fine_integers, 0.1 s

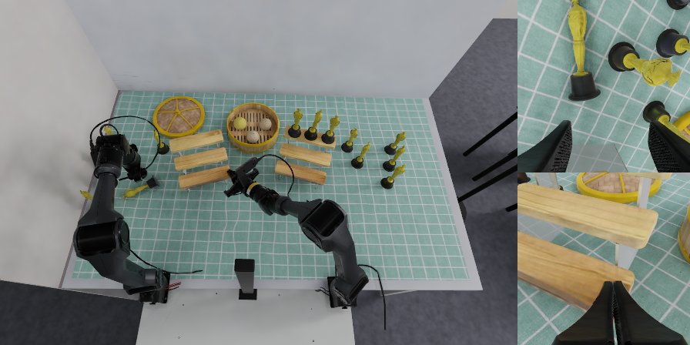R 383 75 88, 68 62 -39, 68 -74 0, 0. L 360 387 168, 23 11 -97, 87 43 26, 59. Camera -89 -18 1022, 46 -1 -89, 2 -100 2
38286,7538,8832,-21674,-8408,-14389,0,35995,38651,16812,15771,25345,3317,5868

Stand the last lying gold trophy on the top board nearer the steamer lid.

38282,7535,8826,-21676,-8404,-14385,22,34945,39151,16218,15220,25983,3079,5942
